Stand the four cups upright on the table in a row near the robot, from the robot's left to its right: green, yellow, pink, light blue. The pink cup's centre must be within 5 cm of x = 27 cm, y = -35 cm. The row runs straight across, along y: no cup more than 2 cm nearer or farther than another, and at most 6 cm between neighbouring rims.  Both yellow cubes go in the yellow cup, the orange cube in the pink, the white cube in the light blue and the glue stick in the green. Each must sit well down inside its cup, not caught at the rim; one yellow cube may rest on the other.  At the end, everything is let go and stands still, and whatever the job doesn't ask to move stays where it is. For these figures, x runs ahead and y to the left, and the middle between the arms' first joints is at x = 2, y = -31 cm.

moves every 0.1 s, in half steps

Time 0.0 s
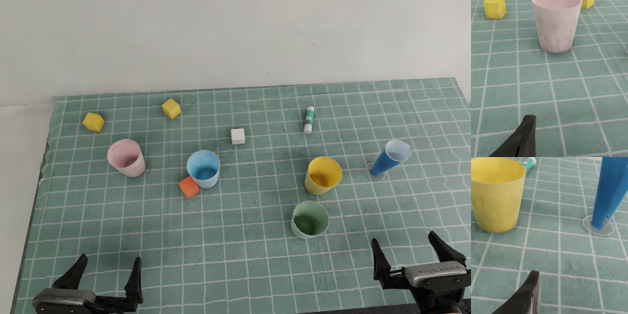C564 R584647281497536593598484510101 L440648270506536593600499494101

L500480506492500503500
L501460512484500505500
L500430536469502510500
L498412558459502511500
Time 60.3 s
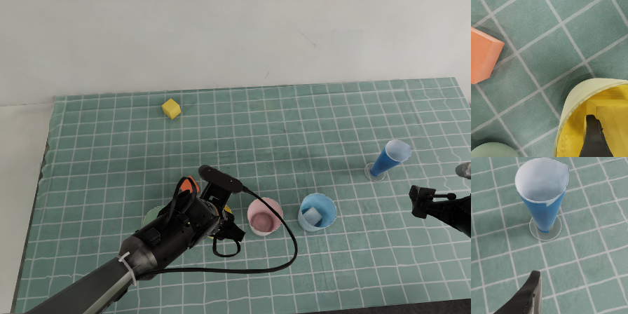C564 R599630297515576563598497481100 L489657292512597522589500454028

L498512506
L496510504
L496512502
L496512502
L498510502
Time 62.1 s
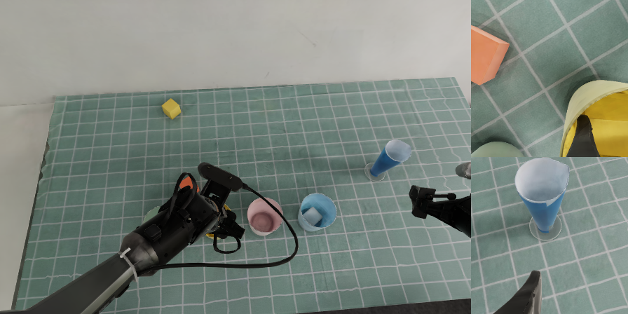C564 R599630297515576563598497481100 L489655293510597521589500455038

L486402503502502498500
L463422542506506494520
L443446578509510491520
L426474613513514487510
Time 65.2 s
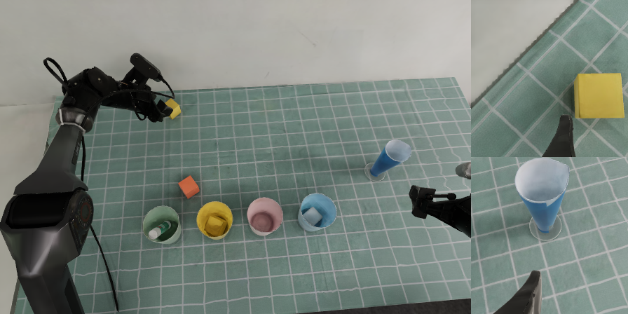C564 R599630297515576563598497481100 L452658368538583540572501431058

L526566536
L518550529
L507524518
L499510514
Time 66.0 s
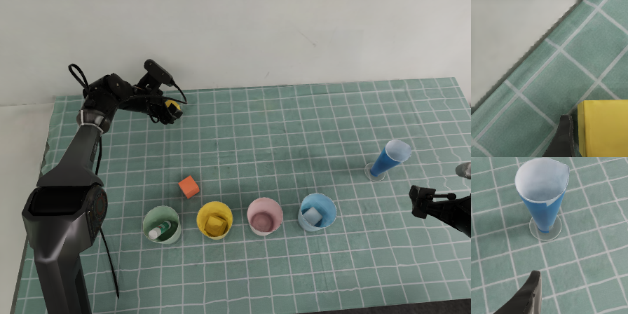C564 R599630297515576563598497481100 L456665371538583541572501431058

L496504506
L498502504
hold
hold
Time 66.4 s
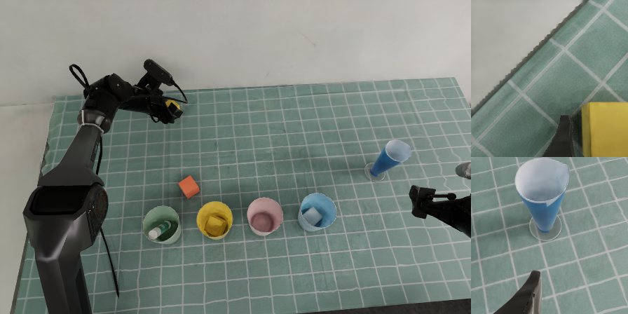C564 R599630297515576563598497481100 L455666372538583541573501432058

hold
L498502500500502502467
L498502500500502502467
L498500498500502502480
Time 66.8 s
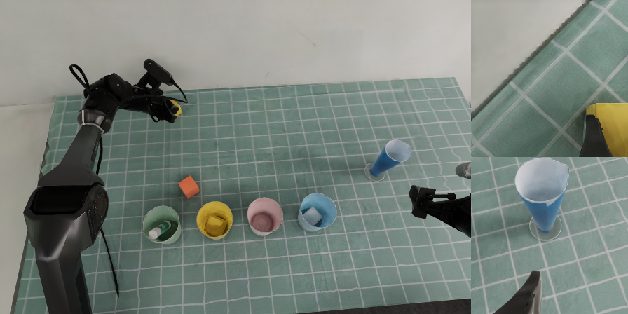C564 R599630297515576563598497481100 L455666372538583541573501432028

hold
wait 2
L503478492
L505456486
L522436445498498500500
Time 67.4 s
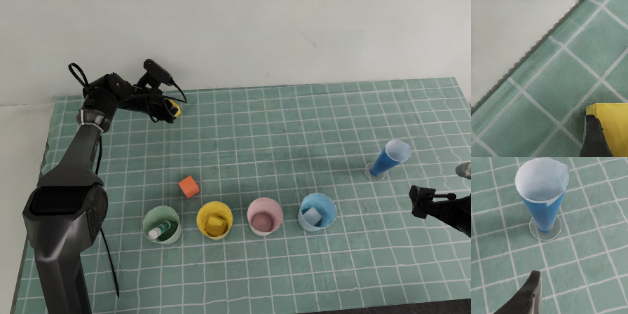C564 R599630297515576563598497481100 L455664370537584540573501432028

L538418406
L557424369498496500500
L564438354498494502500
L564450346498492502500
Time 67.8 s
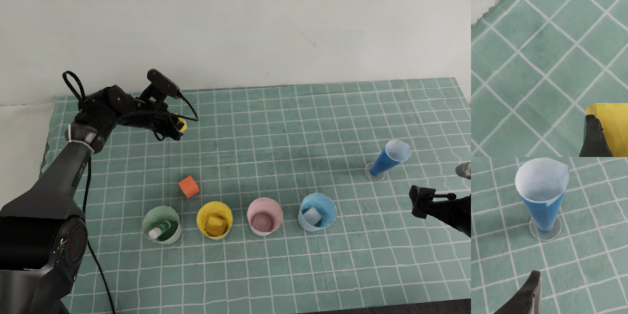C564 R599630297515576563598497481100 L464653349535586538574499432028

L562454344498492502500
L560454344498492502500
L560452344498490504500
L560454344498490504500
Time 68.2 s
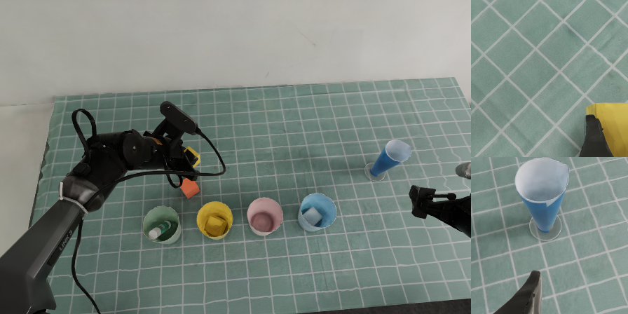C564 R599630297515576563598497481100 L475645322532588536576500434028

L558454344498490504500
L556460347498492502500
L552464349496492502500
L536488384496494502500
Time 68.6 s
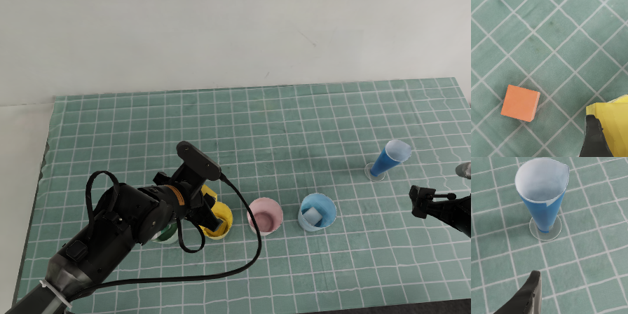C564 R599630297515576563598497481100 L486638297530588536577500436028

L523510419496494502500
L507516460
L501508482
hold
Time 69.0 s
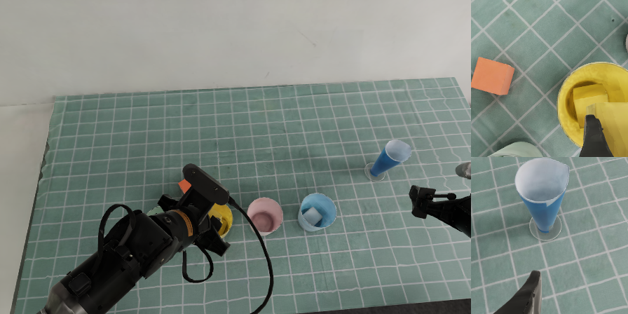C564 R599630297515576563598497481100 L487640289527590535578501438028

L500496500
L500496500
L500496500
hold
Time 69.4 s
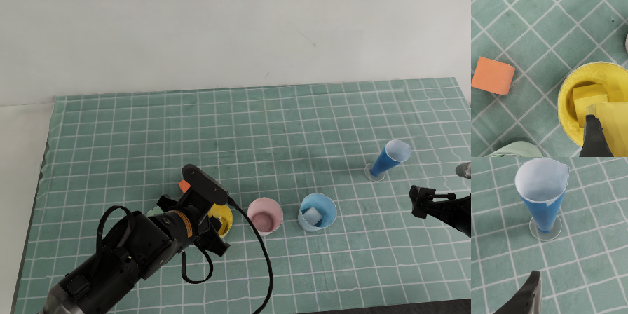C564 R599630297515576563598497481100 L487640289527589536579501438028

hold
hold
hold
L504520506
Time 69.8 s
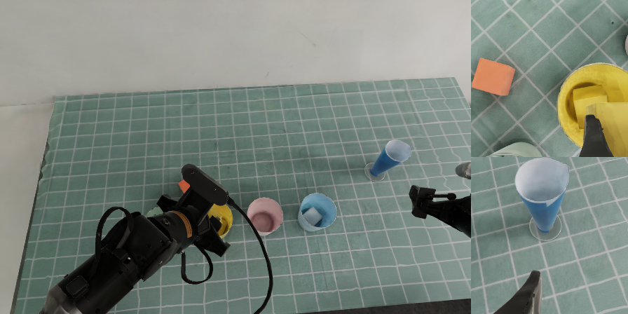C564 R599630297515576563598497481100 L487640289528589536579501438028

L505542512
L509564517
L511578521
L509568519
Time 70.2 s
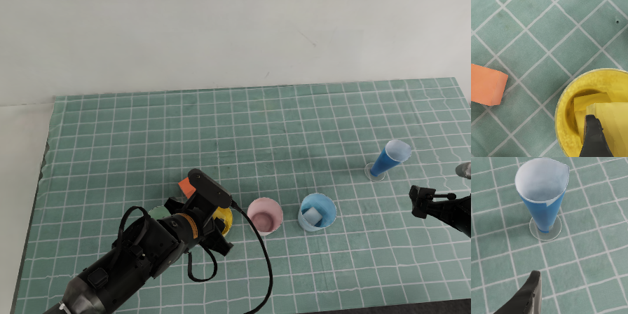C564 R599630297515576563598497481100 L489648291529589537578501437028

L505552514
L501530510
L497518508
L496512506
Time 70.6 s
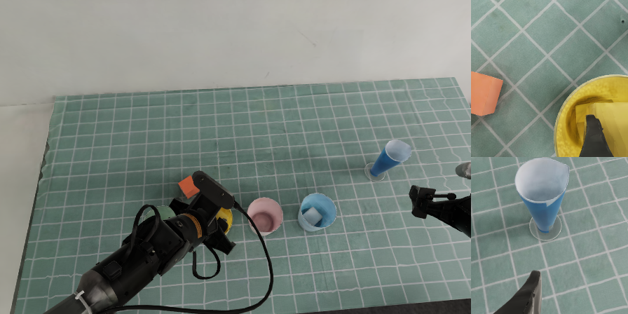C564 R599630297515576563598497481100 L490652292529588537578501437028

L496512504
L496512502
L496512502
L496510502
